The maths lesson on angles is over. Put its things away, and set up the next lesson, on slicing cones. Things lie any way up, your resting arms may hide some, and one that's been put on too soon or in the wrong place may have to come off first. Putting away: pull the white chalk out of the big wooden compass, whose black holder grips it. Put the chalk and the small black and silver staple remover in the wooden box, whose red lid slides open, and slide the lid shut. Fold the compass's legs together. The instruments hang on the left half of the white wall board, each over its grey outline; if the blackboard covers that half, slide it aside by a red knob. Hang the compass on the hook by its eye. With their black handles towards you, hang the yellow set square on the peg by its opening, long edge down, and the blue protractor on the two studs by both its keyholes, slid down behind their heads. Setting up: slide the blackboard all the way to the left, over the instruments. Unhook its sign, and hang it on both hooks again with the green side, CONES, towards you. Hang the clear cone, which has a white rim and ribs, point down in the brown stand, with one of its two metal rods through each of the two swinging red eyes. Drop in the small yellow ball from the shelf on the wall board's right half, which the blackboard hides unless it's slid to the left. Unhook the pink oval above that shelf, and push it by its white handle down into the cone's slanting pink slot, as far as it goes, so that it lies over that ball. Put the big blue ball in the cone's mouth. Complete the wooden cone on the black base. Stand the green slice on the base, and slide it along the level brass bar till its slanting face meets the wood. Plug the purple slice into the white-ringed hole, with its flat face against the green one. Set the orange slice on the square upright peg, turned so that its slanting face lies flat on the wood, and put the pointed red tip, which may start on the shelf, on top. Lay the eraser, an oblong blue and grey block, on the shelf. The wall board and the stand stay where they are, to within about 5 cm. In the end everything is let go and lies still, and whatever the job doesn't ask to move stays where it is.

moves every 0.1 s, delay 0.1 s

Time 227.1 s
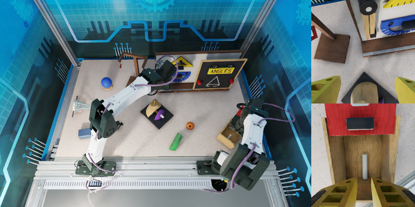C560 R607716338512598513575500434017 L504687394502579561599506489064

L437502435468510506500
L448508439471510506500
L456507444475509505500
L466504452479509503500
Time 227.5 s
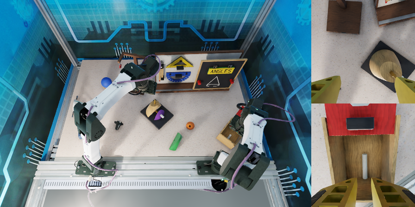C560 R607716338512598513575500434017 L488687382501591540599505484064

L472501457482509502500
L470503457483511502500
L466506455482512502500
L454516453480512503500
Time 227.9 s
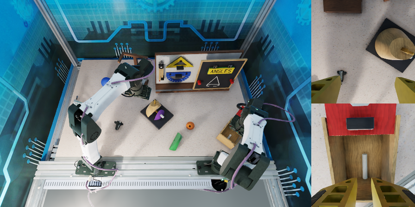C560 R607716338512598513575500434017 L480690372501597524597504477064

L448523455480511503500
L445534463482510502500
L448540472485509501500
L455541479488507499500
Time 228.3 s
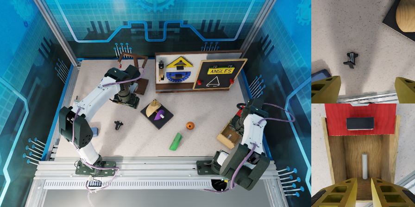C560 R607716338512598513575500434017 L464700362497600504596504472064

L462540483490506498500
L474534482492505498500
L482529480494504498500
L491521481495504498500
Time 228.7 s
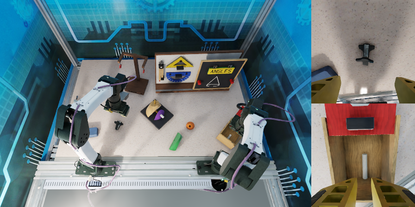C560 R607716338512598513575500434017 L451715357494599492596503471064

L495515483496503497500
L497506487498503497500
L498502488498502497500
L498499488497502497500
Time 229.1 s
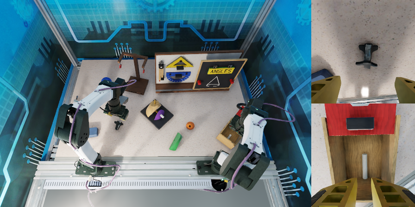C560 R607716338512598513575500434017 L450720356494599490595503470064

L498498487497502497500
L497497486497502498500
L497497486497502498500
L497497486497502498500
L497497486496502498500
L497497486496502498500
L497497486497502498500
L497497486497502498500
L497497486496502498500
L497497486496502498500
L497497486496502498500
L497497486496502498500
L497497486496502498500
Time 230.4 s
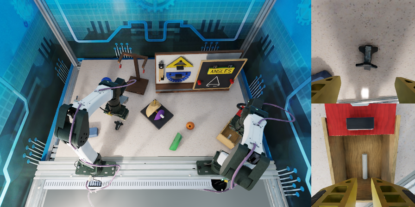C560 R607716338512598513575500434017 L450720356494599491595503470064

L497497486497502498500
L498497487497501499500
L499497490
L499499492
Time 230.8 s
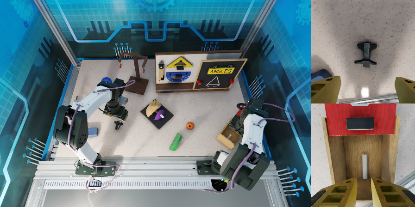C560 R607716338512598513575500434017 L450720354496599490595501469064

L498499493
L498499493
L498499493
L498499493
L498499493
L498499493
L499499495
L499499497
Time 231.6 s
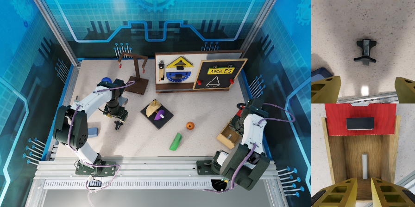C560 R607716338512598513575500434017 L449720353496599489595500469064

hold
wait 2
L501507504503502498500
L503514509505503496500
L501522508505502496500
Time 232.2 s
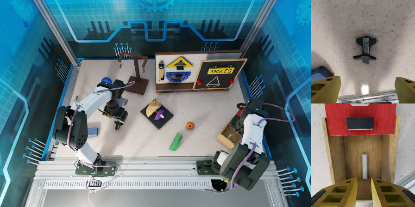C560 R607716338512598513575500434017 L449720352496599488595500468064

L501524509506502496500
L501522508505501497500
L502518509505501497500
L503514511505501497500
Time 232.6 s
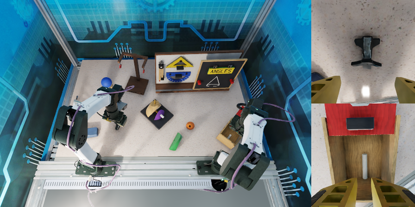C560 R607716338512598513575500434017 L447727350497599486594498467064

L503514510505500498500
L502513509504500498500
L502512509503500498500
L502512508503500499500
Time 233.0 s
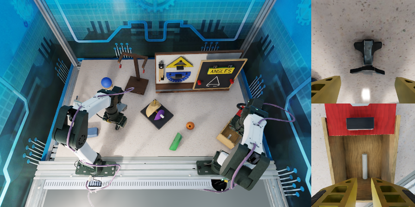C560 R607716338512598513575500434017 L447730349498599488594498466064

L503513507
L502513505501500500500
L503510506
L503509507
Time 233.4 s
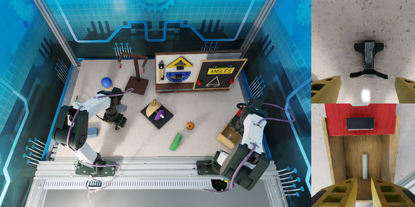C560 R607716338512598513575500434017 L447732349499599488594497467064

L503508507
L503509506
L503508506
L503508506
L503508506
L503508506
L503508506
L503507505
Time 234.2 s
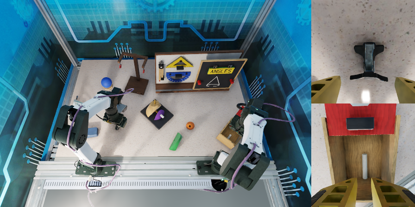C560 R607716338512598513575500434017 L447733350499599489594497467064

L502504504
L501502503
L501501502
hold
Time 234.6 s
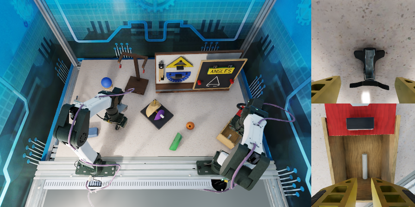C560 R607716338512598513575500434017 L447734351499599489594497467064

hold
L501501501500500500494
L501501500500500500494
L500501501500500500489
L500501501500500500489
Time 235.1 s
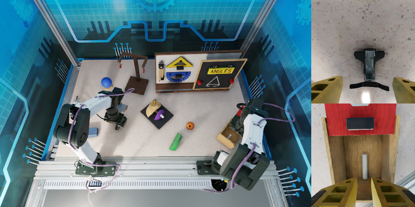C560 R607716338512598513575500434017 L447734351499599489594497467057

L500501500500500500489
L501501500500500500489
L501500500500500500489
L500500500500500500489
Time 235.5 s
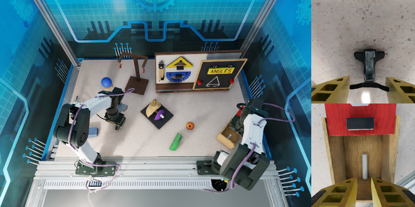C560 R607716338512598513575500434017 L447734351499599489594497467040

L500500500500500500489
L500500500500500500489
L501500500500500500494
L501500500500500500494
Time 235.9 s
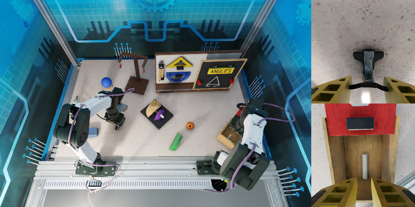C560 R607716338512598513575500434017 L447734351499599489594497467037

L501500500500500500494
L500500500500500500504
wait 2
R500494504503496497500 L499488495498500500500
R499489508506492494500 L497476491497500501500
R500478518512486489522 L500466497500499500500
R503468526517482484522 L505457507505498498500
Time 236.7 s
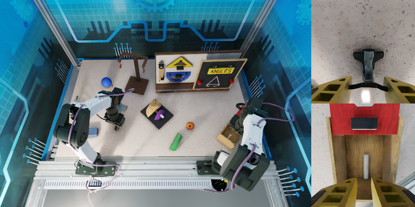C560 R606715339512598516577500437022 L447733349498599487594497467037

R501461531520479481512 L510459510507495497500
R499457534521477479500 L513466506506493497500
R495452536522475479500 L518468503506488496500
R492449537523475478500 L524465505507484495500
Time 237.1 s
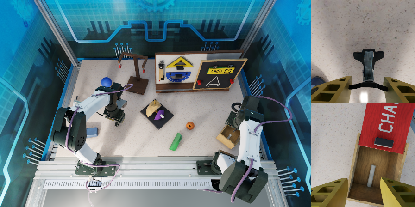C560 R603706345520592535589498455038 L449725353501600493595497470037

R488446538524475478500 L534452514513479490500
R485445537524474477500 L542442522517476487500
R482443537525475477500 L548435524518475483500
R480442536526475478500 L550432525518475480500
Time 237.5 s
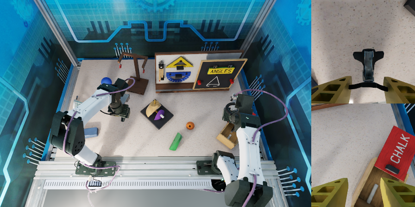C560 R597697352521582554597489478038 L457717356506600502598494482037

R477439536527475478500 L551431525516475478500
R474436535529475478500 L552430526516476475500
R470434534530475479500 L553427527515477473500
R468433532531475480500 L554426528514478470500
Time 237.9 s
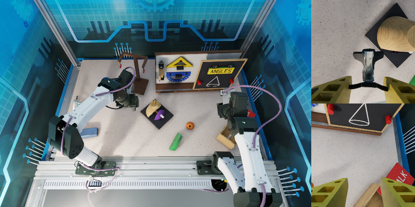C560 R588687360515567573596474504038 L472700363520596520598479501037

R464433529532474481500 L556424529513479468500
R460432526532472481500 L557424530512481466500
R457433522533472482500 L558426530510483465500
R455434518532472482500 L559427531508484464500
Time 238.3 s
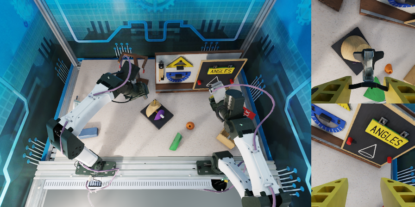C560 R575673368499546589584452526038 L489680371540584537586452516037

R453436514532471482500 L559426531506487463500
R453440511531471483500 L559423530505489462500
R453441508531471483500 L556423528505491463500
R451442505531470483500 L554424525504493464500
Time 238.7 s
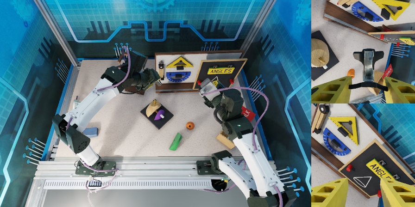C560 R562662371480528594566433534038 L505664380557568546566429524037

R452446502530471484500 L547431521504496468500
R454446499529471486500 L541437518504497472500
R461446496527475489500 L530447513505498478500
R466448494526478492500 L523454510505499482500
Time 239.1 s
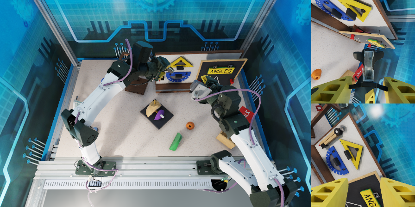C560 R550656373459518589543418536038 L517652386569554549546416528037

R474453494523483495500 L516462506506500486500
R480457495521487497500 L512466504506500488500
R480461504517490499500 L509469503507500490500
R477466512514491500500 L509470503507500491500
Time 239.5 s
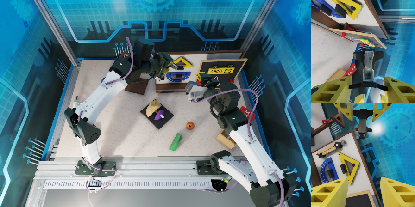C560 R544652373448513585533411533038 L520649388571550549540413530037

R479470513512493501500 L508471503508501491500
R482474511511494502500 L508471503508501492500
R488476504510496502500 L508471503508501492500
R493469498512496504500 L508472502507501492500
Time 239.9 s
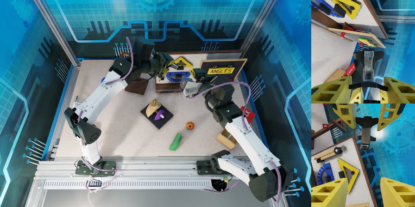C560 R538652378444513582528410534038 L520649388572550549540413530037

R496467497512497504500 L508472502507501492500
R497469498511497504500 L508472503507500492500
R497470498511497504500 L507472503507500492500
R497470498511497504500 L507472503508500492500
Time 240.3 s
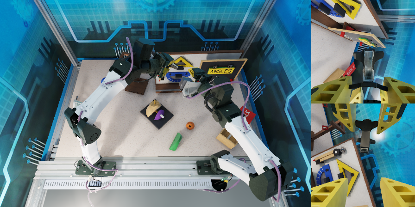C560 R537651378443512582528410533038 L520649388572549549540413530037

R497471498510497504500 L507472503508500492500
R497472497510497503500 L507472503508500492500
R497472497510497503500 L507472503507500492500
R497473497510497503500 L507473503507500493500
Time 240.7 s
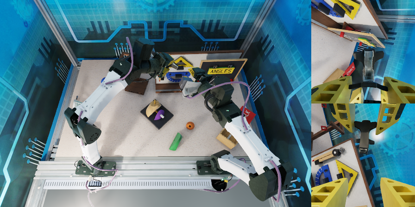C560 R537650378443511582528410532038 L520648388572549549539413530037

R497473498510497503500 L507473503507500493500
R497473497510497504500 L507473502507500493500
R497473497509497504500 L507473502507500493500
R497473498509497504500 L507473502507500493500
R497473497509497504500 L507473502507500493500
R497473497509497504500 L507473502507500493500
R497473497509497504500 L507473503507500493500
R497473498509498504500 L506475503507500493500
R497473497509497504500 L504482503505500495500
R497476498509498503500 L503488503504500496500
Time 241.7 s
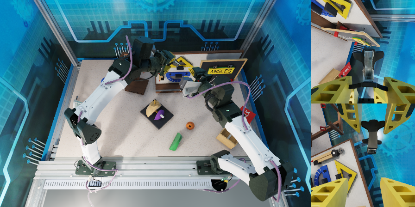C560 R537649378443510582528409531038 L521644388574545550536411527037

R497480498508498503500 L502490502503500497500
R498481498507498503500 L502489502503500497500
R498482498507498503500 L502490502503500497500
R498483498506498502500 L502490502503500497500
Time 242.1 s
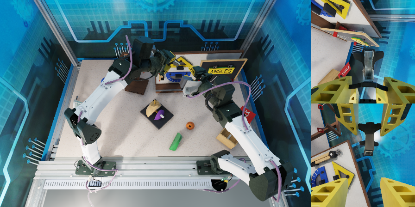C560 R537648378443509582529409530038 L522644388574545551536411526037

R498483498506498502500 L502490502503500497500
R498483498506498502500 L502490502503500497500
R498483498506498502500 L502490502503500497500
R498483498506498502500 L502491502503500497500
R498485498506498502500 L501492501502500498500
R499489499505499502500 L501495501
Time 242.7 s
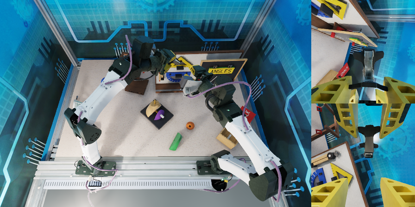C560 R537647378442507581529409529038 L522643388574543551535410525037

R499494499503499501500 L500496500
R500497499
hold
hold
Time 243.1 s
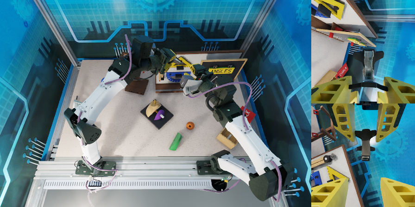C560 R536644378441504581530408526038 L522642388575542552534409524037

hold
hold
hold
hold
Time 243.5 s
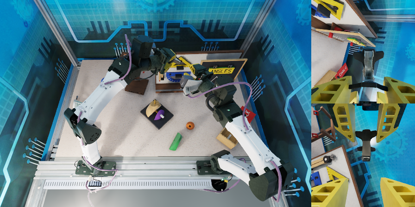C560 R536644378441503581530408526038 L522641388575541552534409524037

hold
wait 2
R496496504502502500500
R491491509503503501500
R486491517503503501500
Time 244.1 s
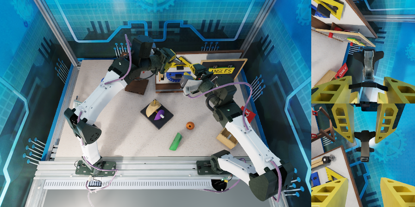C560 R535643378440502580530408525038 L522641389575541552534409524037

R484493522501503500500
R487496523501503500500
R491496518501503500500
R493496515501503500500
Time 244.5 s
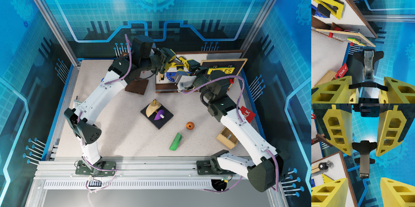C560 R530642383439502579530408524038 L522641389575541552534409524037

R494496513500503501500
R495496513500503501500
R495498512500504500500
R495499512500504500500
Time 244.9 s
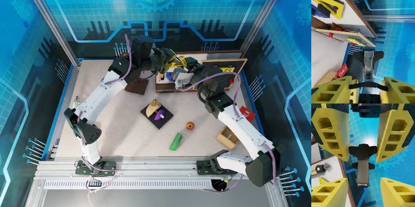C560 R528642385439501579530408524038 L522641389575541552534409524037

R495499512500503500500
R496499512500503500500
R498499509499503500500
R499499507500503500500
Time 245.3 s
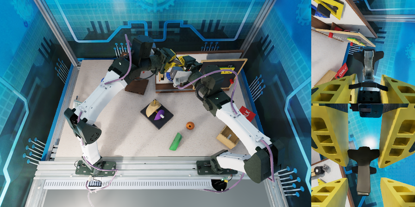C560 R526642388439502579529408524038 L522641389575541552534409524037

R500499505500503500500
R500500505499503500500
R500500505499503500500
R500500505499503500500
R500501505499503500500
R500501505499503500500
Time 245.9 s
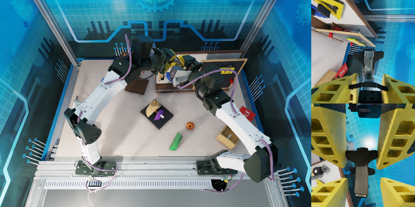C560 R526641388439501580530407524038 L522641389575541552534409524037

R500502505
R500502504
R500502504
R500501503
R500501503
R500501503
R500501504
R500501503
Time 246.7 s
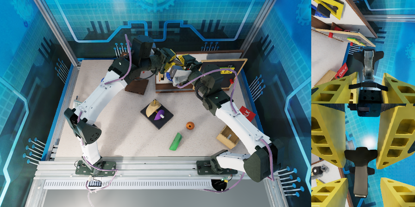C560 R526641388440501580530407524038 L522641389575541552534409524037

R499502503
R499502502
R499502502
R500502503
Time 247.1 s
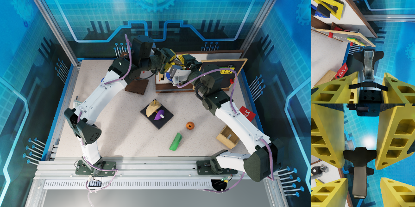C560 R526641389441501581530407523038 L522641389575541552534409524037

R500502503
R500502502
R500502502
R500502502
R500502502
R500502502
R500502502
R499501502
R499501501
hold
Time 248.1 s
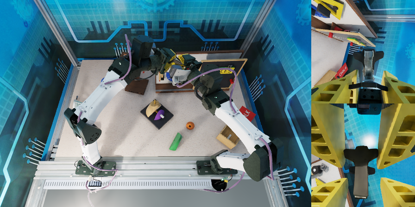C560 R526642389441501581530407523038 L522641389575541552534409524037

hold
R500500500500500500494
R500501500500500500494
R500500500500500500489
R500500500500500500489
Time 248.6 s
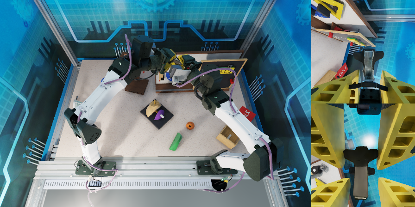C560 R526642389441501581530407523031 L522641389575541552534409524037

R500500500500500500489
R500500500500500500489
R501500500500500500489 L500503500
R501500500500500500491 L500504500
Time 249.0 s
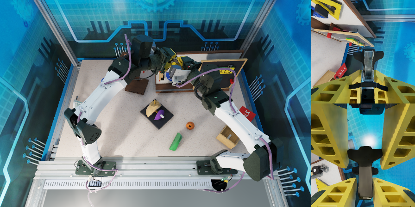C560 R526642389441502581530407523018 L522640389575540552533409523037

R501500500500500501491 L500504499
R501500500499500501494 L500504499
R501500500499500501504 L500504500
L500504500
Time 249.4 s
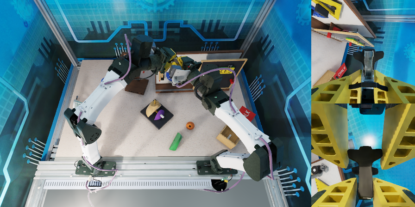C560 R526642389441502581529407523017 L522640389575540552533409523037

L500504500
L500504500
L500504500
L500504500
L499504500
L500504500
L500504499
L500504499
L500504500
L499504500
L500504500
L500504500
L500503499
L500503500
L499503500
L500503499
L500503500
L500503500
L500503499
L500502499
L499502500
L500502500
L500502500
L500502499
L500502499501501501528
L500503499500501501528
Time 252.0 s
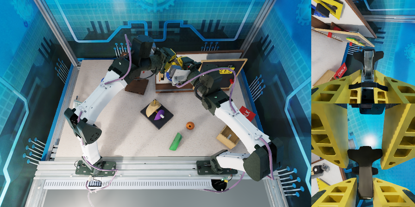C560 R526642389441502581529408524017 L522641389575541552533409524037

L492502495500500502516
R500501500503500496500 L484501491499500502500
R500502500503500496500 L478497486
R500502500503500496500 L474489480
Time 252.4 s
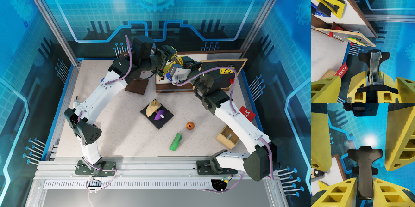C560 R525642389441502581533409526017 L522643388575542551534409526064

R500504501502501496500 L470478478
R501507501500502496500 L467476477503501500500
R511513499494504496500 L471481481503501500500
R520519497489507497500 L476487485
